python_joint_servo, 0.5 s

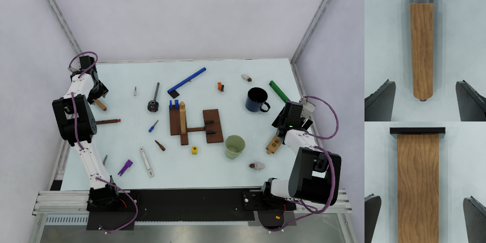R joints -14 77 32 0 22 19, 299 -435 57, 56 -52 -64, -68 -74 1, 69. L joints 12 122 98 -40 -16 -30, 468 436 63, 35 35 -87, 71 -71 0, 51. Camera -185 7 961, 50 2 -87, 0 -100 -3
right.servo_j([-0.240, 1.341, 0.559, 0.006, 0.389, 0.330])
right.gripper.move(0.069)
left.servo_j([0.214, 2.129, 1.704, -0.699, -0.285, -0.515])
left.gripper.move(0.051)

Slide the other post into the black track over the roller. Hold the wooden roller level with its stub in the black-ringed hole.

right.servo_j([-0.261, 1.454, 0.533, 0.188, 0.363, 0.294])
right.gripper.move(0.066)
left.servo_j([0.220, 2.167, 1.608, -0.565, -0.282, -0.505])
